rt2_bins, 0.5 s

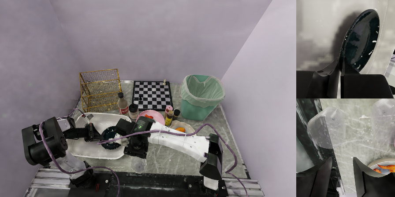R 116 39 151, -4 15 -99, 99 -10 -6, 39. L 228 306 30, 36 -71 -60, 1 -64 77, 5. Camera -75 20 809, 63 1 -77, 4 -100 3

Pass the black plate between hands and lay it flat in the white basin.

0 129 128 128 128 127 128 137 127 128 127 127 129 128 255
